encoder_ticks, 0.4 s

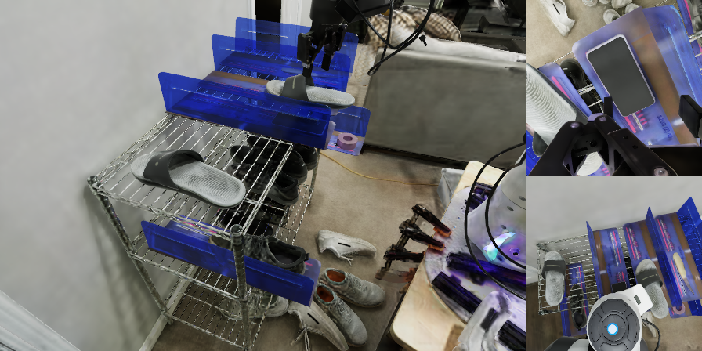R joints 2 -10 -2 -128 1 123 15, 511 2 327, 7 0 -100, 25 97 2, 62. Camera 232 658 641, 40 -60 -69, -83 -55 0
2065,1934,2027,587,2062,3448,2218,62

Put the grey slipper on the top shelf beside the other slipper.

2011,2197,1975,841,2057,3396,2579,88
